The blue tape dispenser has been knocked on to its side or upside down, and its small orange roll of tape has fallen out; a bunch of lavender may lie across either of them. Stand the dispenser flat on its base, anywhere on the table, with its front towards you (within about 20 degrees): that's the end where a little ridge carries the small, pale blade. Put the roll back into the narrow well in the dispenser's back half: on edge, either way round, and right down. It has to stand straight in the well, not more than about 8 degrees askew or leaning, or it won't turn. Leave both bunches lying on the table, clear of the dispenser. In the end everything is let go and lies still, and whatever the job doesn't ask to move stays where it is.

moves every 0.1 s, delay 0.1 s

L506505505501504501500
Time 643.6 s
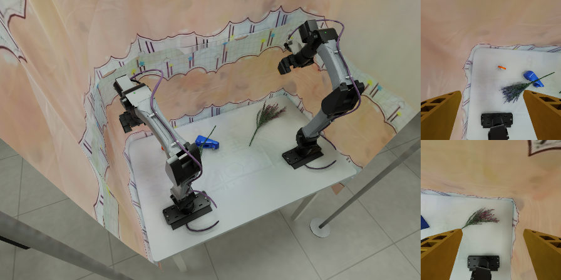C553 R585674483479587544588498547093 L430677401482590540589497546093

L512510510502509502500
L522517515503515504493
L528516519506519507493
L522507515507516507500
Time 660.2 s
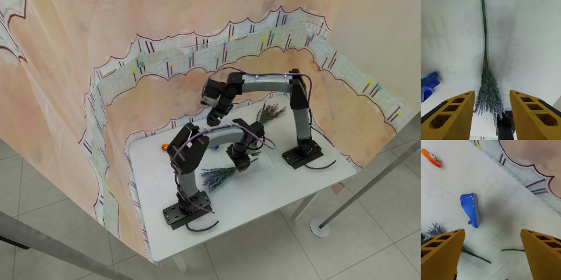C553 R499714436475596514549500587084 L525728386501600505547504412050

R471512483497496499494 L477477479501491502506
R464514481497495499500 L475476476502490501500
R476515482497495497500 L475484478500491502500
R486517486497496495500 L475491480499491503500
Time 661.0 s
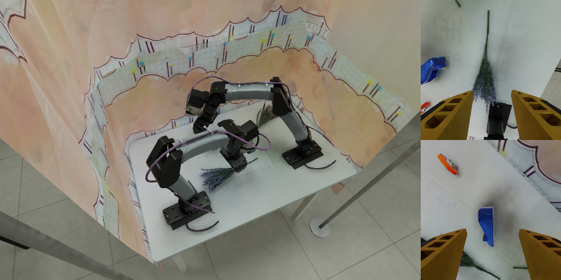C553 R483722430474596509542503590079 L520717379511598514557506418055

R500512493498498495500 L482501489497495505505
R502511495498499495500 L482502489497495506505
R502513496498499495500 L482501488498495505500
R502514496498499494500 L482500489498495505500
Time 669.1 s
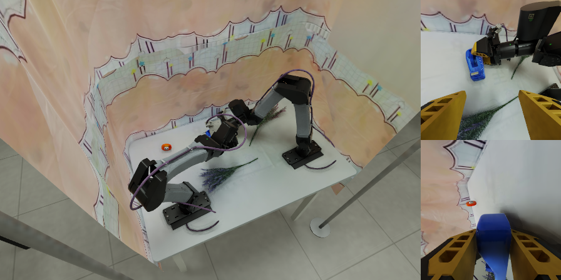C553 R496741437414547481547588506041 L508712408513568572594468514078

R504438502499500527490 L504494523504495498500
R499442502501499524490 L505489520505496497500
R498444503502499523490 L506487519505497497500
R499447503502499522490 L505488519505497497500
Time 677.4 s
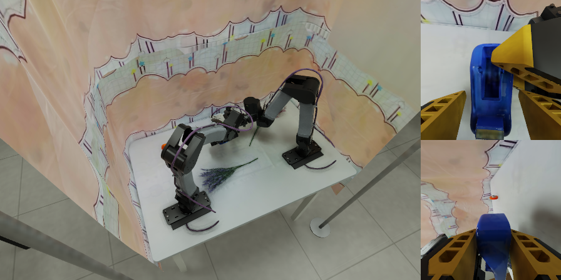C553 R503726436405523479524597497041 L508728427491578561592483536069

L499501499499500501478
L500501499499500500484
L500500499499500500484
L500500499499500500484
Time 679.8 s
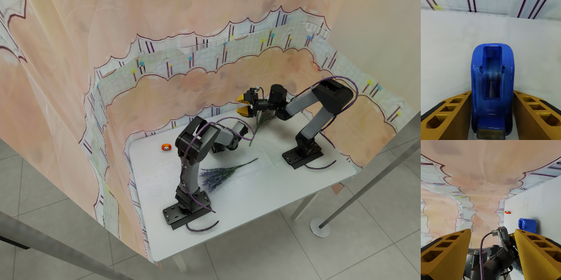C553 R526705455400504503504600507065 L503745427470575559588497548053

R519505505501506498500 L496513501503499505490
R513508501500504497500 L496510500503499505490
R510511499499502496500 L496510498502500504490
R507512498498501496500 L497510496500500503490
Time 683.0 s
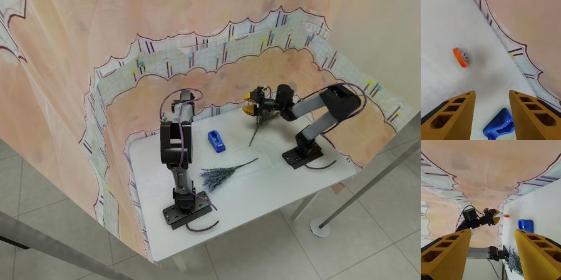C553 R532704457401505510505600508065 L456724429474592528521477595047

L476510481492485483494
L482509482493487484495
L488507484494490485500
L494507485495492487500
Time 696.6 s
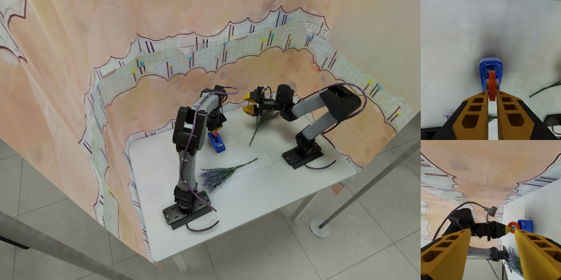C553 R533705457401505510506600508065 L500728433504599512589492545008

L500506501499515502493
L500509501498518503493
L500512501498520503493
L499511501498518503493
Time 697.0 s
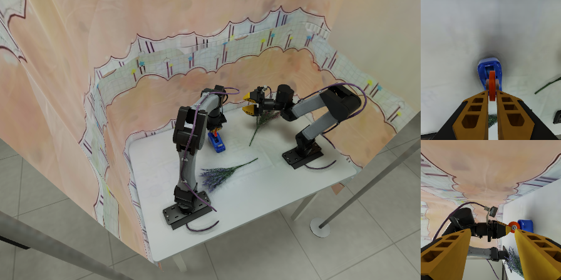C553 R533705457401505510506600508065 L500729434503599511595493531008

L499512500497512502493
L499512501497506502493
L500511501497503501493
L499511501497501501493
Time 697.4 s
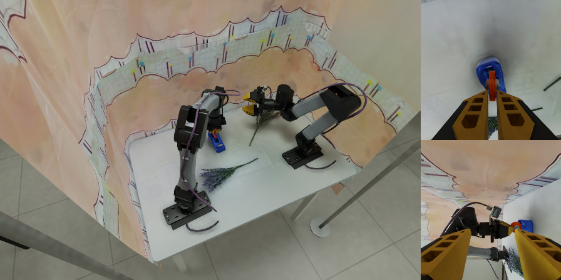C553 R533705457401505510506600508065 L500731434503600508598496519008

L499511501497501501493
L499511500
L499512500497500501493
L499512500497500501493
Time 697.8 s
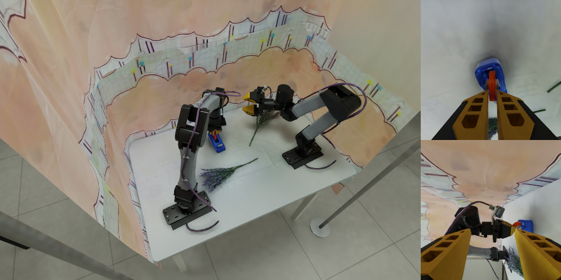C553 R533705457401505510506600508065 L500733434502600506598497518008

L499513500497499501493
L499514501497499501493
L500514502497499501493
L500513502
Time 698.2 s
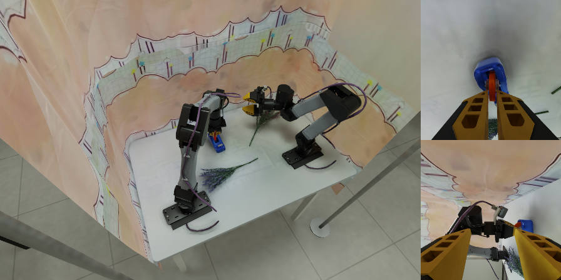C553 R533705457401505510506600508065 L500736433501600504598498518008

L500514502497496501493
L499513502497493501493
L500512502498485501493
L499513501497478501493
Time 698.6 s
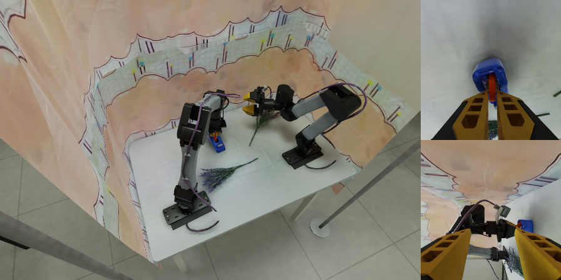C553 R533705457401505510506600508065 L500737434501600502598499518008

L500514501497473501493
L500515501497470501493
L500518500497475501493
L500521499496482501493
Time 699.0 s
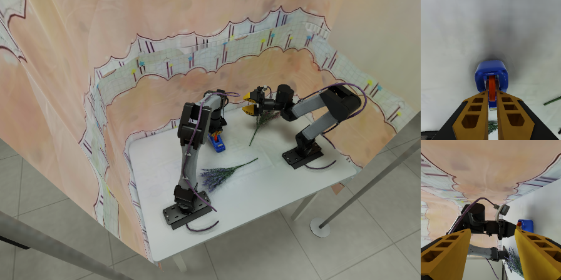C553 R533705457401505510506600508065 L500738434500600501592499539008

L500520499496488501493
L500523499495493502493
L500526499495496502493
L499529499495498502493
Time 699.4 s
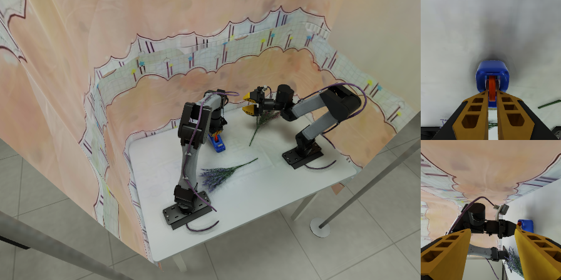C553 R533705457401505510506600508065 L500738434500600500588500547008

L499529497495499502493
L499532497494499502493
L499534497494500502493
L500537497493500502493
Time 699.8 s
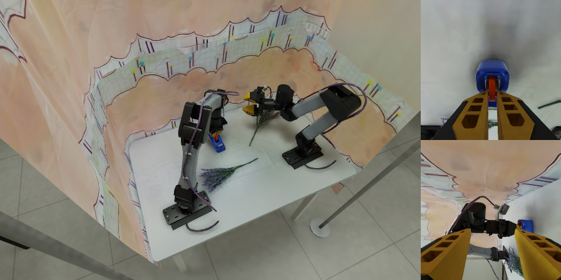C553 R533705457401505510506600508065 L500738435500600499588501547008

L500500500500500500493
hold
hold
L500502501
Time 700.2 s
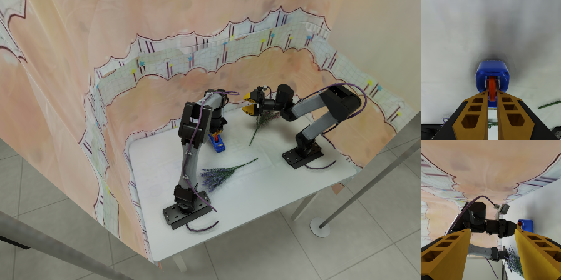C553 R533705457401505510506600508065 L500738435499600498588501547008

L501502501501500500514
L501502501501500500508
L501502501501500500505
L501502501
L500502501
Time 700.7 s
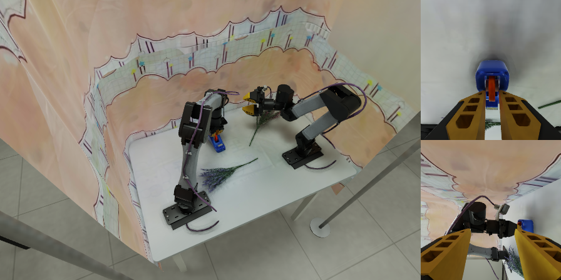C553 R533705457401505510506600508065 L500738435499600498588501547016

L500502501
hold
L499498500
L499494499502500499500
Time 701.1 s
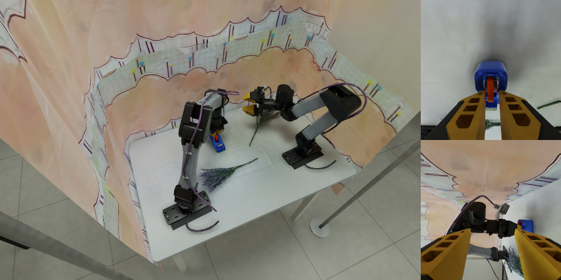C553 R533705457401505510506600508065 L500738435500600499589501547016

L500486500504500498500
L500478500506500498500
L500466500510500497513
L499457500512500496513
L499456499513500495513
L499461497511500496506
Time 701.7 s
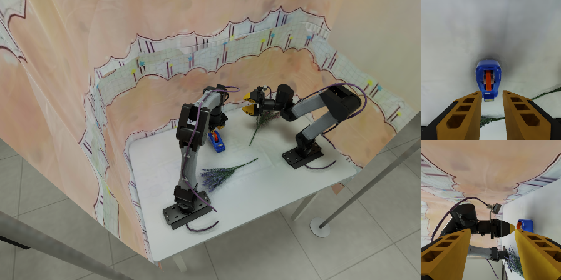C553 R533705457401505510506600508065 L501729436503600509588494546029

L498474496507500497500
L498484497505500498500
L498492496
L498495496
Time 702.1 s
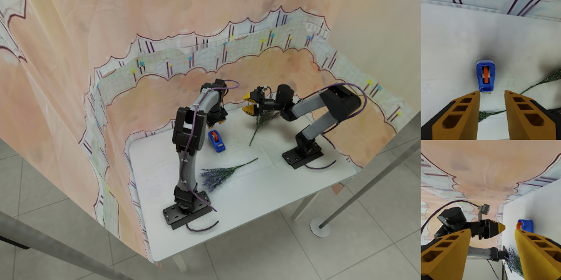C553 R533705457401505510506600508065 L501721436505598517588488545033

L498495496
L498495496
L498495496
L498495496
L498495496
L498495496
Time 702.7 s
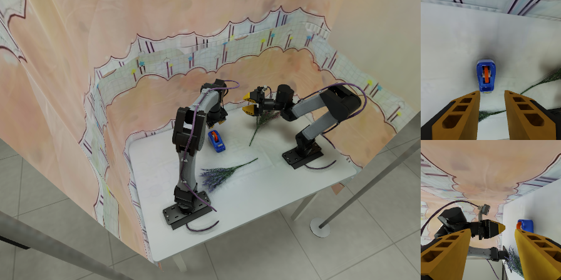C553 R533705457401505510506600508065 L501721436505599516588488545033

L498495498
L499497499
hold
hold
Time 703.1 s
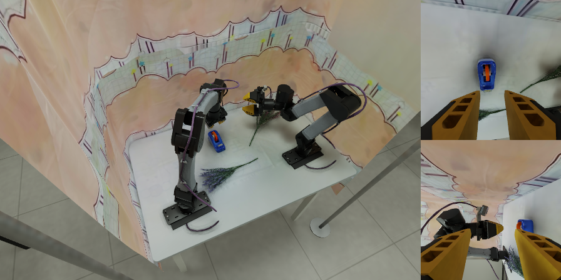C553 R533705457401505510506600508065 L500719435506598518588487545033

hold
hold
hold
hold
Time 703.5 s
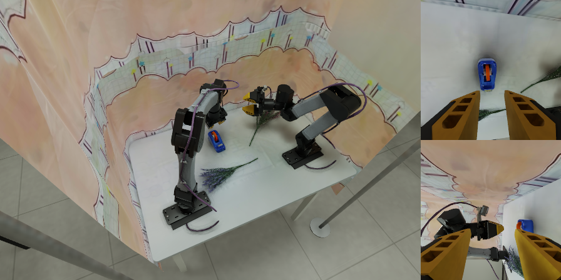C553 R533705457401505510506600508065 L500720435505598517588487545033

hold
hold
hold
hold
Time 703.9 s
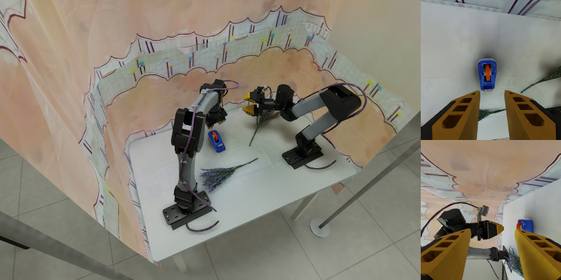C553 R533705457401505510506600508065 L500720435505598517588487545033

hold
hold
hold
hold
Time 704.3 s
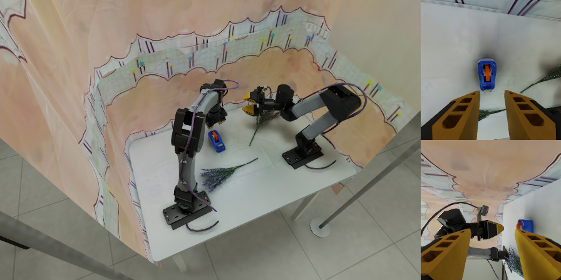C553 R533705457401505510506600508065 L500720435505598517588487545033

done
